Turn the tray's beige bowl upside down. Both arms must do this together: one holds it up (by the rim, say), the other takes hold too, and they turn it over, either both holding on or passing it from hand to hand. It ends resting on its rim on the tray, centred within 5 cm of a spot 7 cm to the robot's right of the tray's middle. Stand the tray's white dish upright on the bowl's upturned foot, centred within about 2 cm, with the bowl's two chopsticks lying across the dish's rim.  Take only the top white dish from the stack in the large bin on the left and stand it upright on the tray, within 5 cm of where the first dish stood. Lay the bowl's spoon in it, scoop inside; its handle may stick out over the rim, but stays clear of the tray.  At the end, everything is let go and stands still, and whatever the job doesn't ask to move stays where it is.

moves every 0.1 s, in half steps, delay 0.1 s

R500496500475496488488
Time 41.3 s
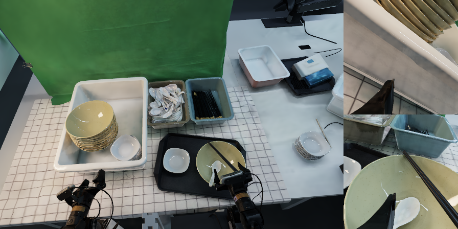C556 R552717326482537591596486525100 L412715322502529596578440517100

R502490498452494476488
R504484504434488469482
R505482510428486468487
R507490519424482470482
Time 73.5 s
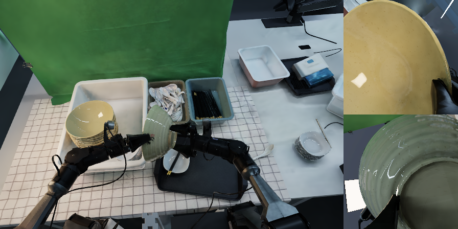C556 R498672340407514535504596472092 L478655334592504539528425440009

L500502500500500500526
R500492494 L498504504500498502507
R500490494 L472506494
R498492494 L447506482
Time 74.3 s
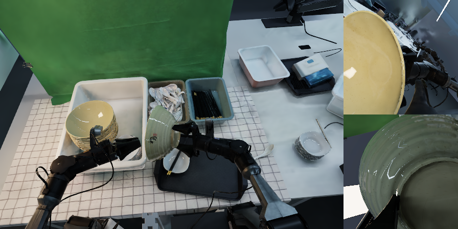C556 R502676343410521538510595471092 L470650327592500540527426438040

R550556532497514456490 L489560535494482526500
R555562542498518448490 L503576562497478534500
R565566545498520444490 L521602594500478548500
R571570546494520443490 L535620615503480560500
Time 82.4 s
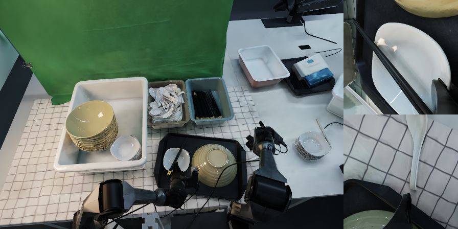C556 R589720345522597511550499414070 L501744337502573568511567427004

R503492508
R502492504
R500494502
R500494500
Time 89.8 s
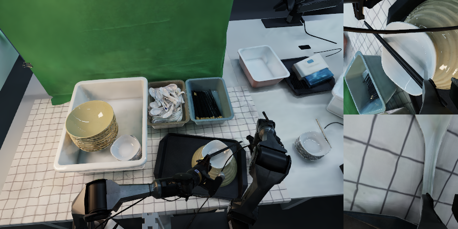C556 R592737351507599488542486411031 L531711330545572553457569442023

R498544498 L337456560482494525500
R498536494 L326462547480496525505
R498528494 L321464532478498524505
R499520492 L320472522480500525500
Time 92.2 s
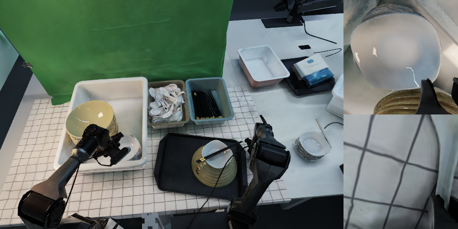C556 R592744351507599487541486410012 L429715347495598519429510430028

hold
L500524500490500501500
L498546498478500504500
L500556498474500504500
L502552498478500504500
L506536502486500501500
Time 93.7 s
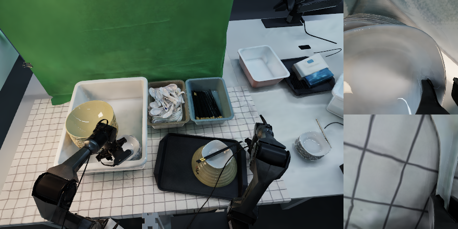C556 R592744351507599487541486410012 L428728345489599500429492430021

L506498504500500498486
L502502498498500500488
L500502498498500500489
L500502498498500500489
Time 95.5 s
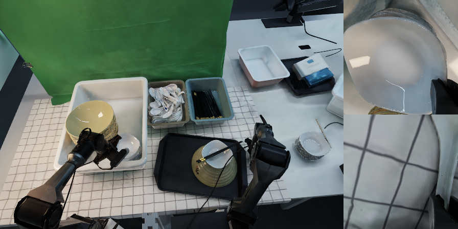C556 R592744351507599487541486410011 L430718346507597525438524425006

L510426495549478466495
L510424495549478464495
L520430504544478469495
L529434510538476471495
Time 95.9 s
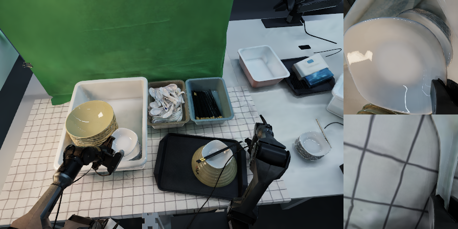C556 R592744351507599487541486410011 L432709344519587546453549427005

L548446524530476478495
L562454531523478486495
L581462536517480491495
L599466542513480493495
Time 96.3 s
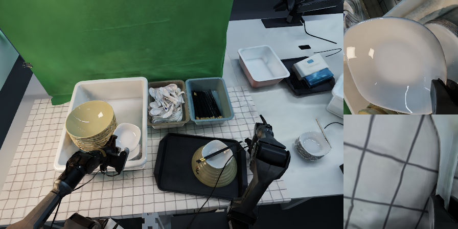C556 R592744351507599487541486410011 L441705346520580557466560427005

L616468533515480493495
L621470519514480495495
L620472501517482493495
L621472491519484493495
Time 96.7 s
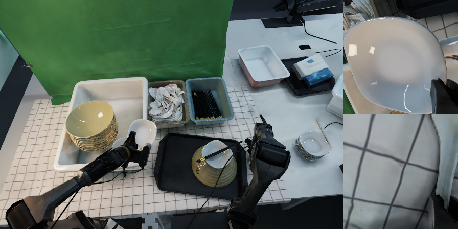C556 R592744351507599487541486410011 L459704350514579560473562426005

L616482479519486491495
L611490470519488491495
L601506464515492491495
L593518461513494491495
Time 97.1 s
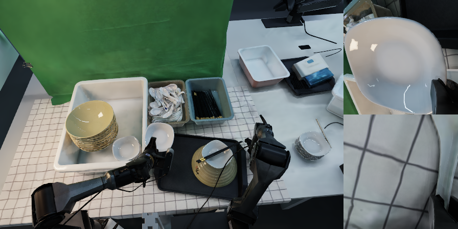C556 R592744351507599487541486410011 L478707345509575566477566428005

L581534464511496491495
L573544469511498491495
L556550478509498491495
L545556483509500491495
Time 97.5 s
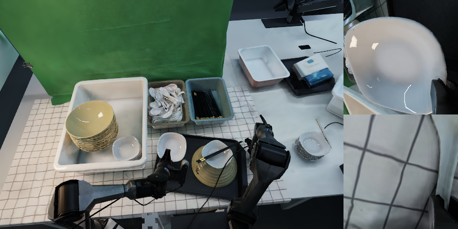C556 R592744351507599487541486410011 L491717338508573568479567429005

L531564490507502490495
L521570494505504490495
L514572497505504490495
L512574497505504492495
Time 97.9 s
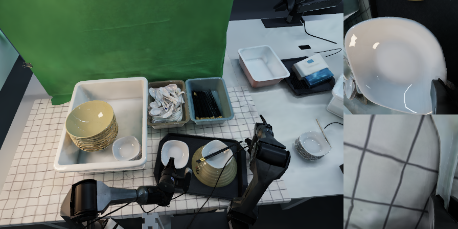C556 R592744351507599487541486410011 L493731336507573568480568430005

L514542499505504492495
L516510499505506492495
L516488499505506490495
L516482499505506492495
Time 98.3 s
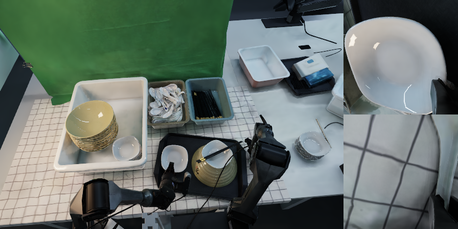C556 R592744351507599487541486410011 L493741336507572569481569430005

L514482499503504492495
L514482499502504494495
L512484499502504494495
L510484501502502494495
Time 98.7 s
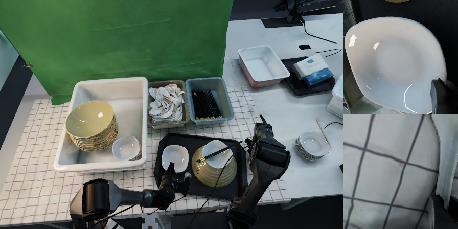C556 R592744351507599487541486410011 L493741335509572569480569431005

L506486500
L502492500
L502496500
hold
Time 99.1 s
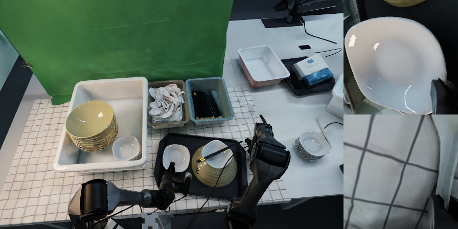C556 R592744351507599487541486410011 L495739336511571570481570431005

hold
L500502500488500503495
L500506500477500506495
L500508500467502510495
L498512502463500511495
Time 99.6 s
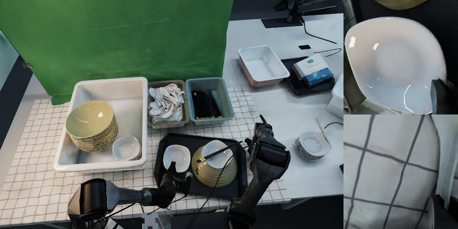C556 R592744351507599487541486410011 L495739335510575565479565427005

L498512500461500511495
L500512498461500511495
L498516496463500511495
L494520496467500512495
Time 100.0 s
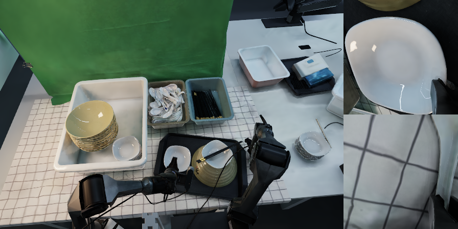C556 R592744351507599487541486410011 L496740335506587549476549416005

L490524495475500510495
L492524495483500507495
L494524498492498505495
L498522498494498504495
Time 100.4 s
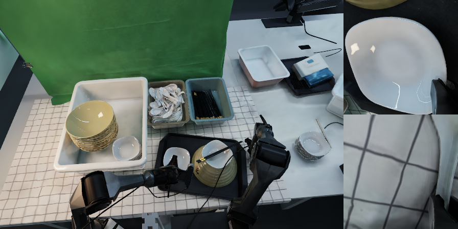C556 R592744351507599487541486410011 L494742335503592539475538411005

L498518500496498502522
L500514500496498502522
L498512500496498502515
L496512500
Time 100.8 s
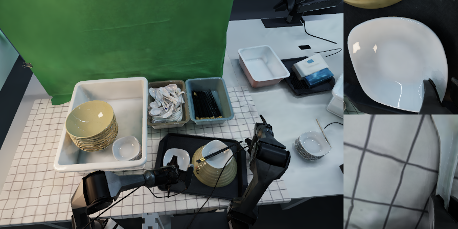C556 R592744351507599487541486410011 L494743335502592538474538411025

L496512500
L498512500
L498508498
L500504498
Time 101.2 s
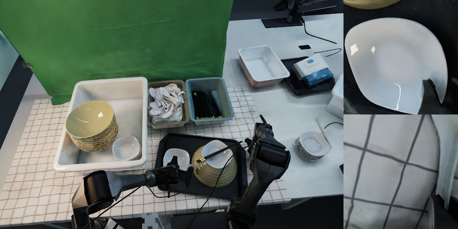C556 R592744351507599487541486410011 L494744335502593537474537411025

hold
hold
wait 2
R498464500500498500490 L495490490
R498428500 L492478477
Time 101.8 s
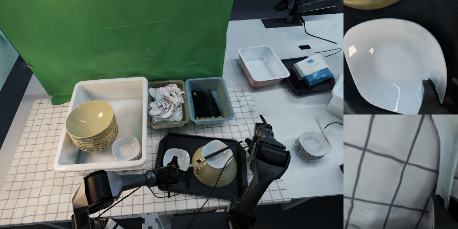C556 R592744351507599487541486410011 L494744334502593537474536410025

R492392499510490501490 L486468469
R482372497518484499490 L485460461
R468362496530472500490 L487450433500496498500
R460356497536464499490 L489442407498494498500
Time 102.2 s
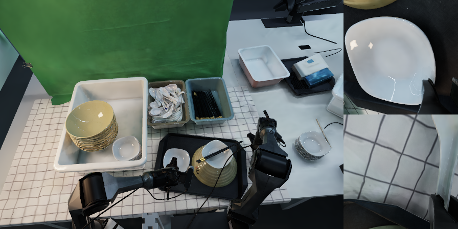C556 R591728351509599494546491412011 L494740330502593537474536410025

R446364494540458501490 L475434412495484490507
R433372491540454503490 L457430431493472481507
R409398485531458508490 L432430465490458469515
R391422478523460512490 L419432486489448463512
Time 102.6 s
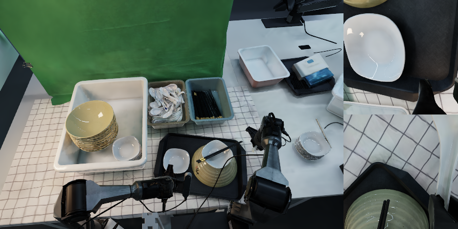C556 R584706350508598518564509424011 L490729318505593536485536408034

R370454468509466517490 L408438497485442457517
R357476459498470522490 L402444502486438453512
R347492454494474524490 L402452497486438451518
R345496452494478526490 L406458491486438449513
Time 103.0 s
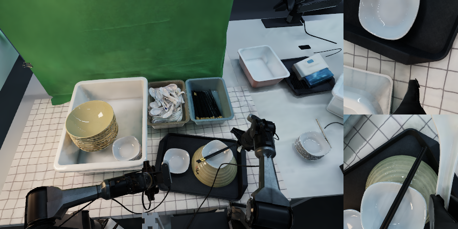C556 R563699345496597523578518439011 L475718318515593532523528407056

R343496452492480525490 L411468483486438447518
R345496450490480527490 L413474477486438447512
R345494450486480527490 L418484472484438445517
R346494448484478527490 L422490468484440445512
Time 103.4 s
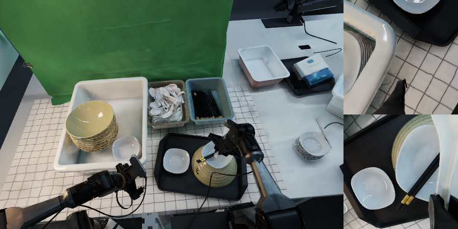C556 R538699339480597517582526449011 L459712315530589534560510421079

R347496452484478525490 L429500462486440445517
R347498456486480525490 L435508459486442445512
R358514463485482519490 L460506473491460461506
R368528468479482512490 L485502487496480480500
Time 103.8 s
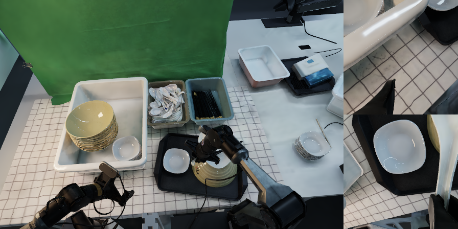C556 R514699331468595505585531458011 L446712309543581539583483446098

R394556474476482504490 L498500496501496492500
R413574477474484498490
R441590483476488494490
R459598491481490492490
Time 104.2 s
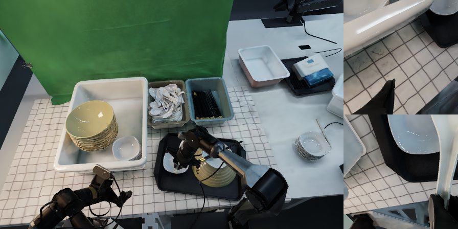C556 R498710327468594488589525462011 L445712308545579541584477451099

R476596496490494497490
R488596495494496500490
R494562496
R494528498
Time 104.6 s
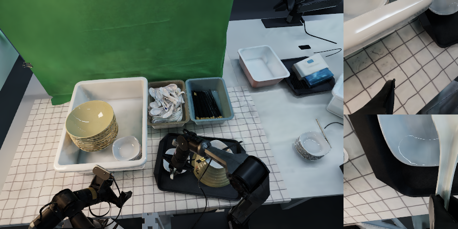C556 R495726327472594481591519464011 L445712308546579541584477450099

R494504498
R496498496
R498500494
R498498494
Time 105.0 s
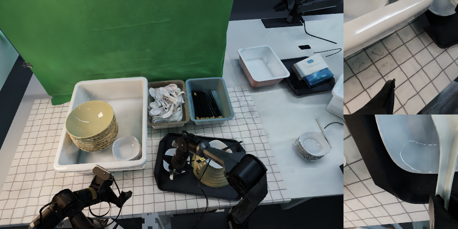C556 R494728328472594481591520464011 L445712308546579541584477450099

R498500494
R500498496
hold
hold
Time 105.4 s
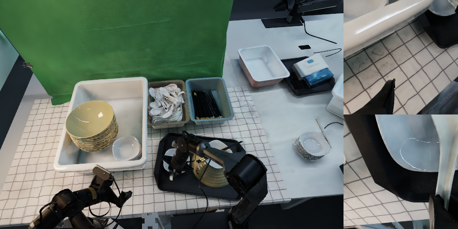C556 R494728327471594481591521464011 L445712308546579541584477450099

hold
R498510500
R498522502502498500490
R498528502
R498532502
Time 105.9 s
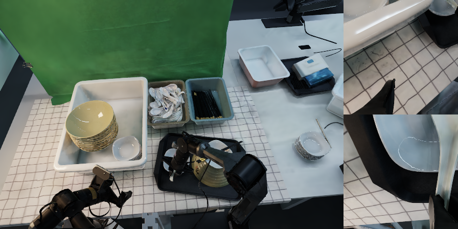C556 R494730326471594480591521465011 L445712308546579541584477450099

R498526502502498502490
R500522502
R500514502
R500510502
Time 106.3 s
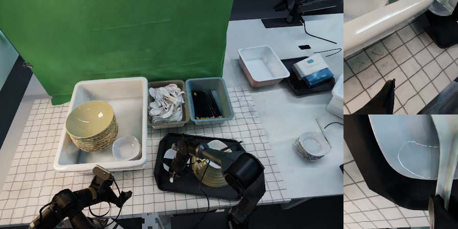C556 R494733326470594481592522466011 L445712308546579541584477450099

R500508502
R500506502
R500506502500502498529
R500506502500502498529
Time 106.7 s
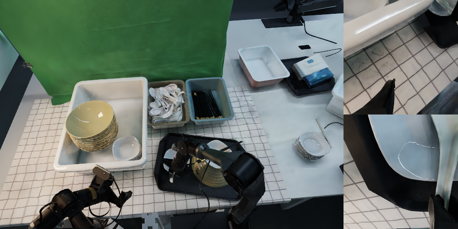C556 R494734326470594481591522466015 L445712308546579541584477450099

R500504502498502498522
hold
hold
hold
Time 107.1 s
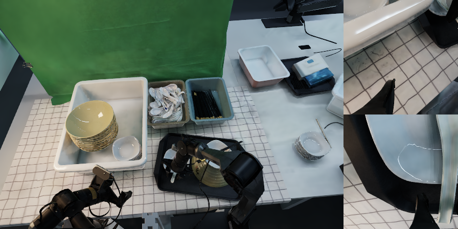C556 R494735326471594481592522466040 L445712308546579541584477450099

hold
R498498504
hold
hold
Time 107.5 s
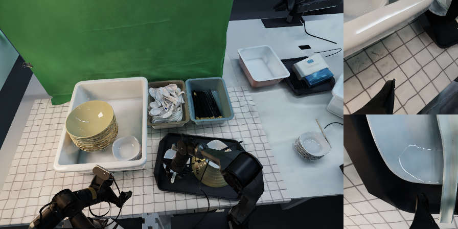C556 R494734327470594481591522465040 L445712308546579541584477450099

hold
hold
R506486498500500500505
R512472499500500500505
R518460495500498500508
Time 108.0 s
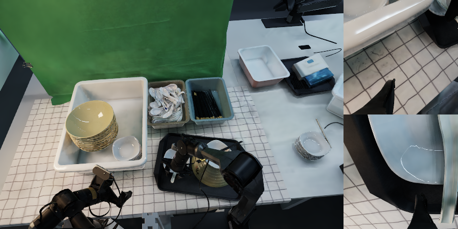C556 R494734327470594481591522465043 L445712308546579541584477450099

R520450498502498500505
R518434479508492503500
R515422461514486503500
R516422451524472504509
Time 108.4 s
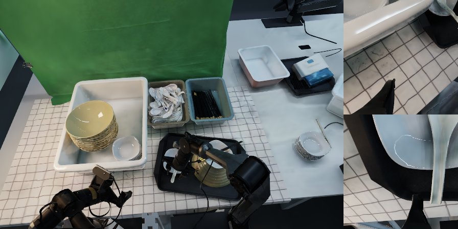C556 R496726325470594482592523468049 L445712308546579541584477450099

R520432445532460502509
R528446448542448503513
R536456453548442504509
R539460459554436504513
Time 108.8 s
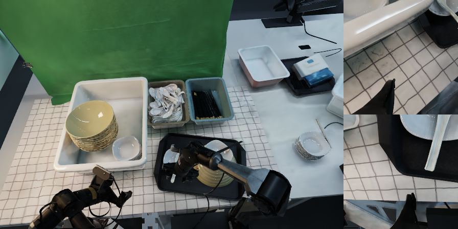C556 R498715316470595493595529493064 L445712308546579541584477450099

R541462463556436504509
R542462471558436504512
R546462475558436504509
R549464484558436504512
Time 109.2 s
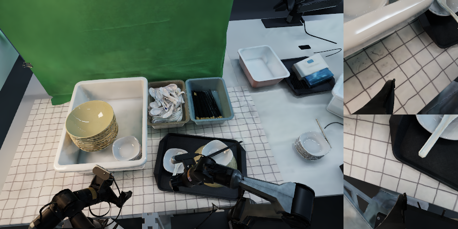C556 R505709309468594510589527536081 L445712308546579541584477450099

R551466488560436505509
R555470492560436503512
R559474494560436503509
R544486499542458499500
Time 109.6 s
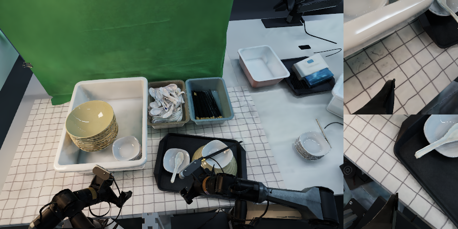C556 R514703305458587526569512572097 L445712308546579541584477450099

R526494504522478498500
R510500505510492499500
R506502502
R506502502
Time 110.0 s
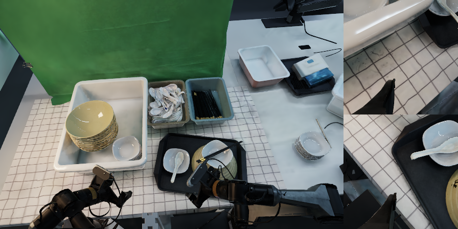C556 R518702305453583531558502581099 L445712308546579541584477450099

R504500502
hold
hold
hold
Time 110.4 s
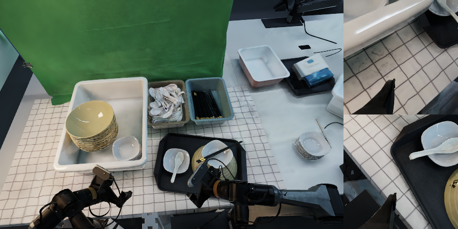C556 R519702305453582532558502582099 L445712308546579541584477450099

hold
hold
hold
hold
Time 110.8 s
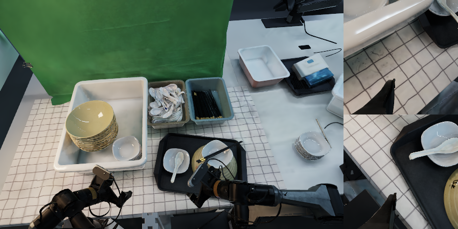C556 R519702305453582532558501582099 L445712308546579541584477450099

hold
hold
hold
hold
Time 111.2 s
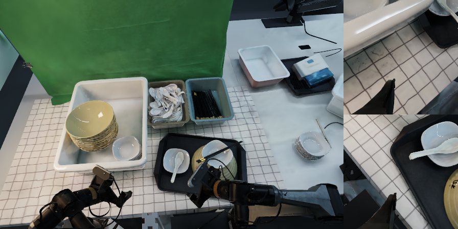C556 R519702305453582532557501582099 L445712308546579541584477450099

hold
hold
hold
hold
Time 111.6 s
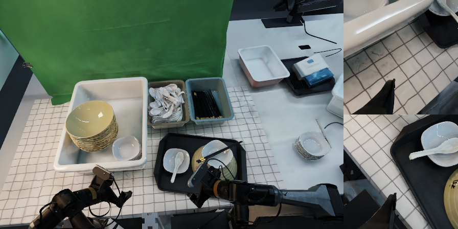C556 R519702305453582532557501582099 L445712308546579541584477450099

done
